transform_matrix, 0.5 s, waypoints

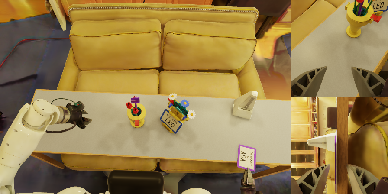R 213 -579 205, 99 -13 -1, -1 0 -100, 26. L 398 278 468, 32 -39 -87, -77 -64 0, 44. Camera 12 -34 1450, 46 2 -89, 4 -100 -1
right matrix: -0.131 -0.007 0.991 0.213 -0.991 -0.004 -0.131 -0.579 0.005 -1.000 -0.006 0.205; gripper: 0.026
left matrix: 0.551 -0.772 0.317 0.398 -0.668 -0.635 -0.388 0.278 0.501 0.002 -0.865 0.468; gripper: 0.044

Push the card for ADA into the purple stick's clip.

right matrix: -0.131 0.003 0.991 0.235 -0.991 -0.007 -0.131 -0.583 0.006 -1.000 0.004 0.208; gripper: 0.000
left matrix: 0.551 -0.772 0.317 0.398 -0.668 -0.636 -0.387 0.278 0.500 0.001 -0.866 0.468
